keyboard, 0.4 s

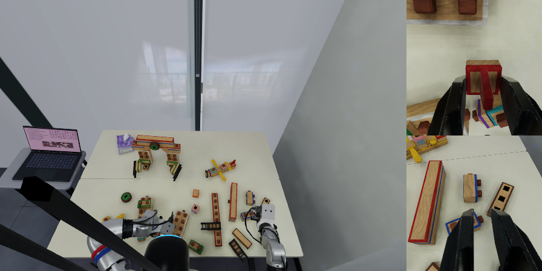R 270 850 341, 10 55 83, 99 1 -12, 16. L -186 949 287, 1 100 1, -25 1 -97, 31. Camera 1000, 2 73 68, 100 -2 0

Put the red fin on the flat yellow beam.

R> x1 L> a22 r38 w19 i4 e11 l9 x31
